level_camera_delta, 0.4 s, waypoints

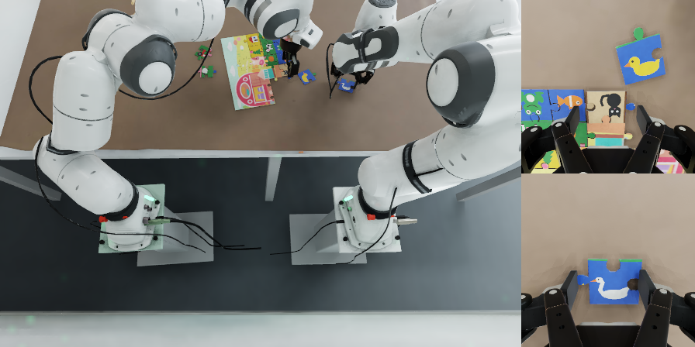R 317 906 664, 1 100 1, 94 -1 -33, 62. L 108 894 723, 0 100 1, 20 1 -98, 76. Camera 913, 1 94 33, 100 -1 0

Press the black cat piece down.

R500478499500500500492 L494497505499501500450
